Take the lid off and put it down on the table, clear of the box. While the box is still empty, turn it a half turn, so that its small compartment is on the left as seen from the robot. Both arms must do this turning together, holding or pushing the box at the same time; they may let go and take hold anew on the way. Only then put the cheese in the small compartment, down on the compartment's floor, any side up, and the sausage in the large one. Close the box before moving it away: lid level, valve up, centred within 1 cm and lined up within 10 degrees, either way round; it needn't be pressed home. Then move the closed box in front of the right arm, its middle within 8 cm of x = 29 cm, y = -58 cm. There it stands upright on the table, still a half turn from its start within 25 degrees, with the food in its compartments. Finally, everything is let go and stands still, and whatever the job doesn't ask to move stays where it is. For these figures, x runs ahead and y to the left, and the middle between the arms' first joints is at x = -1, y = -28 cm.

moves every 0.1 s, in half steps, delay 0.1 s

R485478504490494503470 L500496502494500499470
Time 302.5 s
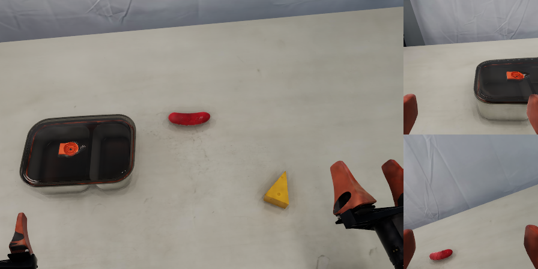C560 R562623307477506597590539519100 L418639291483524595598508516099

R471456509479488506470 L498492504488498499470
R447428524467480506483 L497486508480498496483
R431412536459476507500 L497480510474496495500
R415418550455476507500 L496478516471496490500
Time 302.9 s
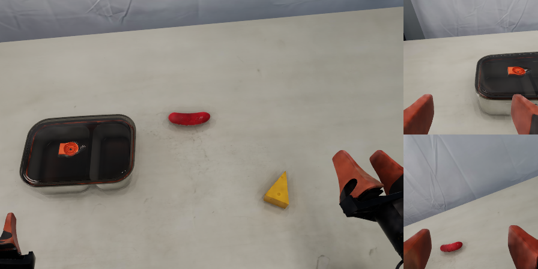C560 R557615309470518594588544520070 L417638292482532593598509515070

R406428559453476506500 L498478520467498490500
R397448564453478502500 L499480526465498488500
R395462568456480499500 L500482530465500488500
R391480567458482495500 L500486534465500486500
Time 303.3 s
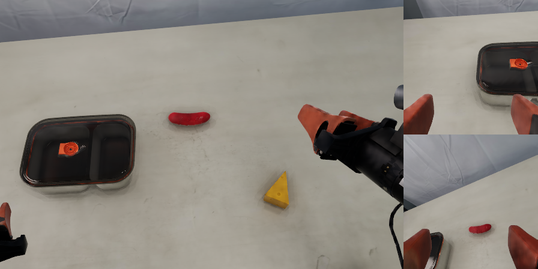C560 R541603318456540580583553519070 L416635295483550585598508515070

R389490567458484495500 L501490538465502486500
R384504560461486493500 L501492542465504486500
R384516556463486493500 L502494547466504484500
R381532552465488492500 L502500551466504482500
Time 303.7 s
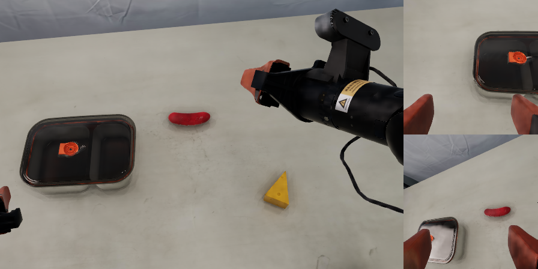C560 R522602330451559564583554513070 L416633301487567573599504513070

R384538546467488490500 L502502553468504482500
R383548536467488490500 L501508555468506480500
R385556530469488488500 L501510557468508480500
R388566523471490488500 L501516559468508478500
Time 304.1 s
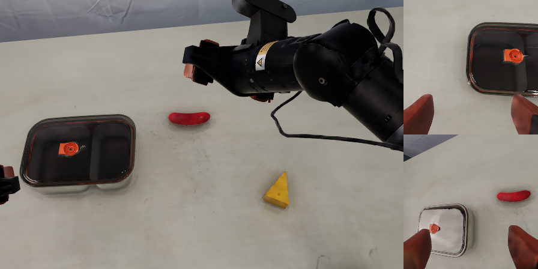C560 R503609337451573548585552509070 L416634309496581559599497511070

R389572517471490488500 L501520561470508478500
R394580507471492488500 L500528563471510476500
R397584502473492487500 L500530563471510474500
R402588494473492487500 L500536563473510473500
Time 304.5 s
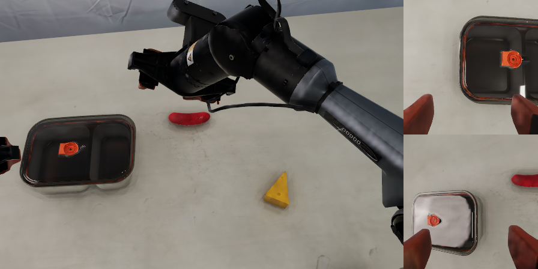C560 R484622341454583532588546505070 L415639319508590543599487508070

R407592489476492485500 L501538561473510473500
R414596481478492485500 L501540555477510473500
R421598474478494485500 L502538549481510476500
R435588474481494488500 L501532538485508478500
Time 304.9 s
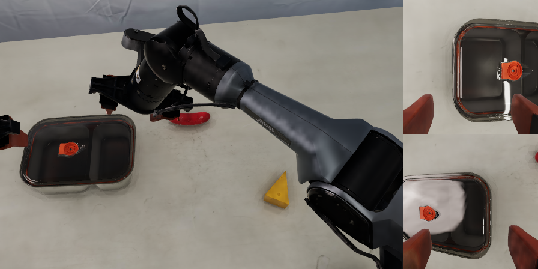C560 R469638339461590518592539504070 L414646329523593528597475506070

R447576475483496488500 L502528532488508480500
R470544484491498493500 L504516519494504487500
R485518492 L507506509497504492500
R496500498 L507498505
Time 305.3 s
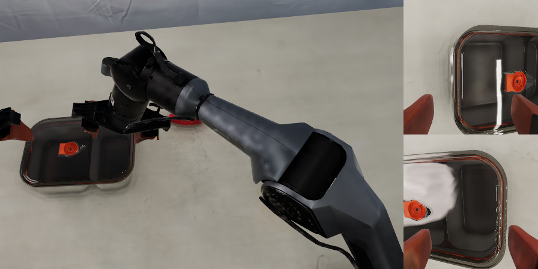C560 R461650335466594510594533503070 L413651333531593521594468505070

R498494500 L505496505
R498496500 L506496503
R498496500 L506496503
R498496500 L506498503
R498496500 L506498503
R498496500 L506496503
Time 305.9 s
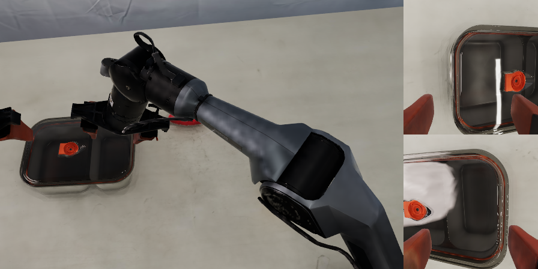C560 R461650335466594510594534503070 L413650334531593521594467504070

L506496503
L506498503
L506498503
L506496503
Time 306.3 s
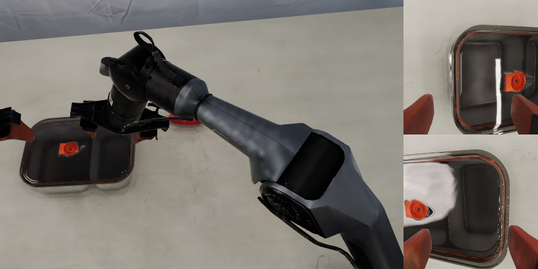C560 R461650335466594510594534503070 L413650334531593521594467504070

L506496503
L506498503
L506498503
L506496503
L506496503
L506498503
L506498503
L506496503
L506496503
L506498503
L506498503
L506496503
R508522501 L512518503497500496500
R516542504500498500500 L516540502494500497500
R517552508 L518552500494498497500
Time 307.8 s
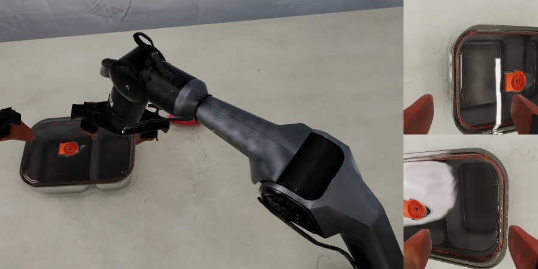C560 R461652334467594509594533503070 L413651333532593520594467505070

R513548512 L520558500494498497500
R506534513503498504500 L518552504
R501526512503498504500 L513546506
R499512510503498504500 L511530505
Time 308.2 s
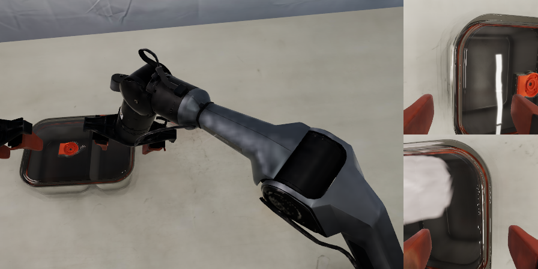C560 R464661334468594508595532503070 L415660333532593517594467507070

R495506509 L516518504
R491504509 L520508504
R487504508 L524506503
R483500506 L526502503
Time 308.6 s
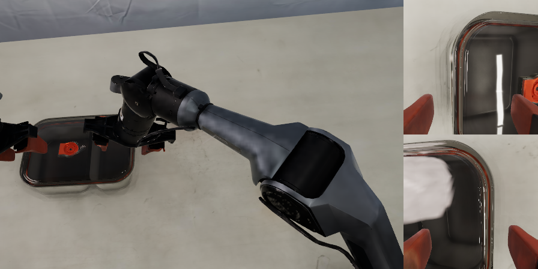C560 R463662335467594508594533504070 L416663333532593517594467506070

R482496502 L528500503
R482496500 L528498503
R482498498 L528496503
R484500500 L526496505
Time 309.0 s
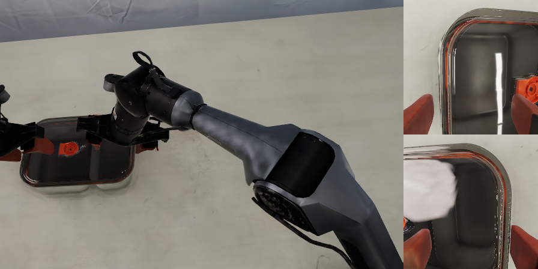C560 R459661335466594508594534504070 L419663333532593516594467506070

R490500501 L520496504
R494498501 L518496504
R496496502 L518496502
R496496502 L516496502
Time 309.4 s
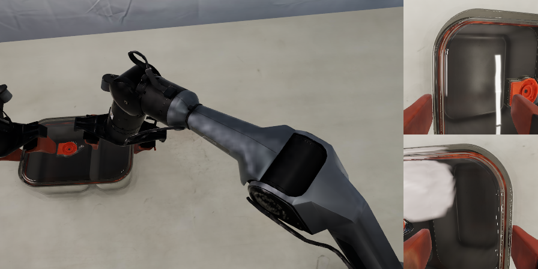C560 R459662335467594508594533503070 L419663333531593517594467507070

R494496501 L516496502
R494496501 L516496502
R496496502 L516496502
R496496502 L516496502
R496496503 L516496500
R494496501 L514496500
R494496501 L510496499
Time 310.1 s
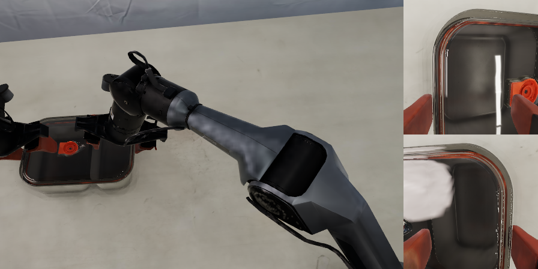C560 R459662336468594508595532503070 L420663334531593518594468506070

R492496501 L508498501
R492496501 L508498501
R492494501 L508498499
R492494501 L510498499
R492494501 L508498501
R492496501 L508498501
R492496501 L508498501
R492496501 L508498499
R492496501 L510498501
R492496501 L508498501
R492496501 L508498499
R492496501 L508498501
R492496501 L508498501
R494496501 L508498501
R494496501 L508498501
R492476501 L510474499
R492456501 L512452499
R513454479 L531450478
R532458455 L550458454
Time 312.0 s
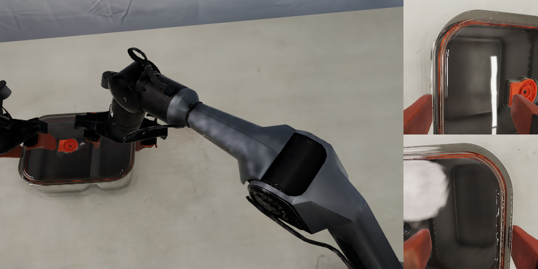C560 R460660336469595508595531504070 L421659334531593519594467507070

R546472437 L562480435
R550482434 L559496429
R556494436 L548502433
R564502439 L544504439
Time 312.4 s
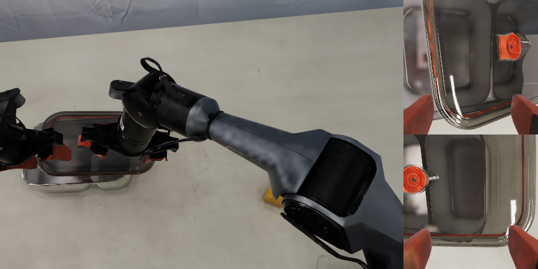C560 R466655325466594509594534505070 L433655324534593517593465505070

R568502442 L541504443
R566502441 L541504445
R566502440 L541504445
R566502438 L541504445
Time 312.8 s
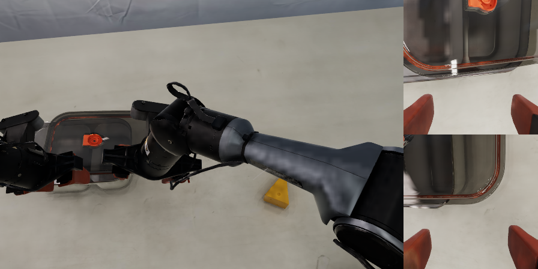C560 R476655315466594509594534505070 L443655313534593516593465505070

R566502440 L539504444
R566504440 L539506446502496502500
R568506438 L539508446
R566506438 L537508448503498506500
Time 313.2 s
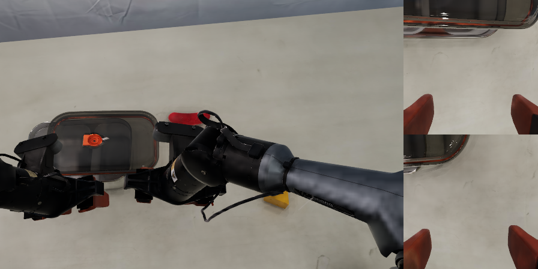C560 R486654305465593509594534505070 L453655302535592516593463506070

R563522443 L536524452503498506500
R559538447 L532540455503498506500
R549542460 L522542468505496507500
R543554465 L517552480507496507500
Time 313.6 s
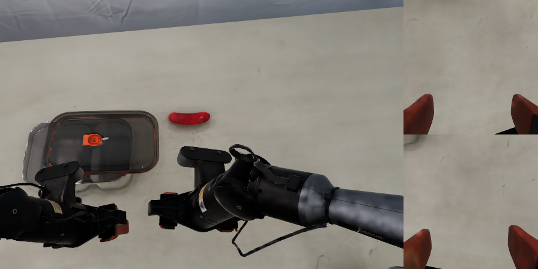C560 R495658295465593509594535505070 L461658291535592515593464506070

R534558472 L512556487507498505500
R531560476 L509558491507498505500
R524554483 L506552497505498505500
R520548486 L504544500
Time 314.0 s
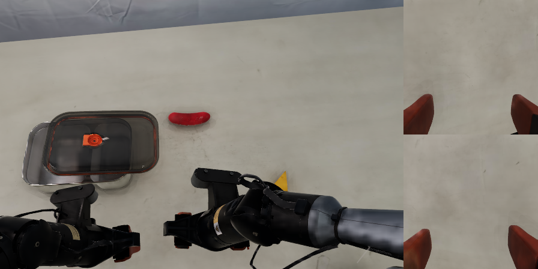C560 R500666291465593510594535505070 L465667287534593516593465506070

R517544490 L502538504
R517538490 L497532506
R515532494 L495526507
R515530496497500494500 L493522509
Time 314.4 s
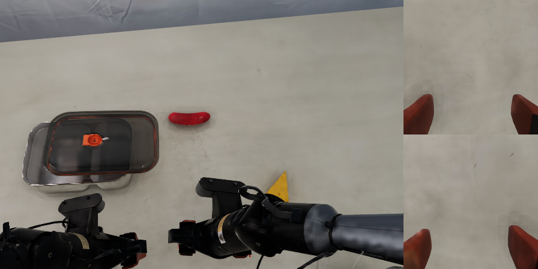C560 R501671289464593511593536504070 L466672285534593517593465508070

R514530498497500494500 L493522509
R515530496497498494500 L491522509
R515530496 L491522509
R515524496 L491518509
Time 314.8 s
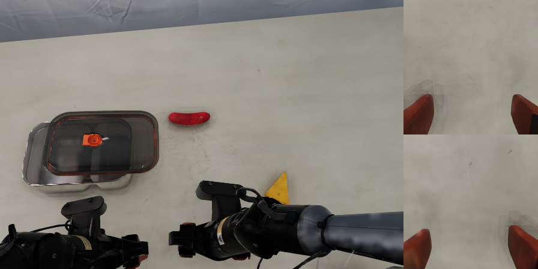C560 R501674289464593510593536503070 L467675285534592517593464508070

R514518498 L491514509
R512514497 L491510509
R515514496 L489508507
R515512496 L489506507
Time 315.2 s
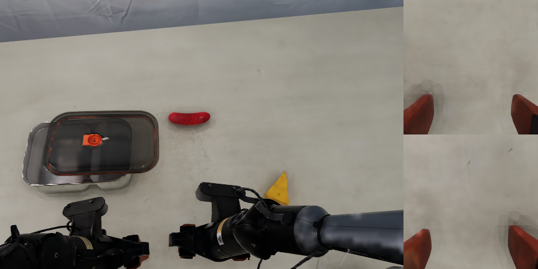C560 R501675289464593510593536504070 L467676286534592517593464508070

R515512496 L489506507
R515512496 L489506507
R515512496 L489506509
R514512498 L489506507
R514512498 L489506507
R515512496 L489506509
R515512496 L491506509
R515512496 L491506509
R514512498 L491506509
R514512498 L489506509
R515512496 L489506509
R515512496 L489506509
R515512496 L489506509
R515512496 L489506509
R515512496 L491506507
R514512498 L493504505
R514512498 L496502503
